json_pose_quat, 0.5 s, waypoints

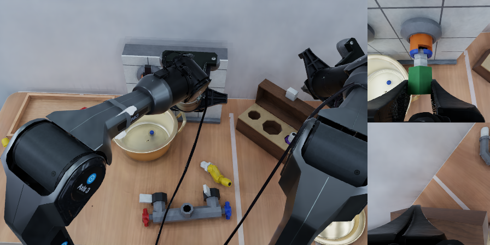R 445 -299 165, 65 13 -75, -56 -58 -59, 0. L 384 -18 152, 54 0 -84, 0 -100 0, 27. Camera -133 -41 702, 64 4 -77, 6 -100 0
{"right": {"position": [0.445, -0.299, 0.165], "rotation": [0.215, -0.842, 0.405, -0.283], "gripper": 0.000}, "left": {"position": [0.384, -0.018, 0.152], "rotation": [0.002, -0.960, 0.000, -0.279], "gripper": 0.027}}

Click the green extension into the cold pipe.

{"right": {"rotation": [0.216, -0.842, 0.405, -0.283]}, "left": {"position": [0.408, -0.018, 0.157], "rotation": [0.002, -0.957, 0.005, -0.290], "gripper": 0.000}}
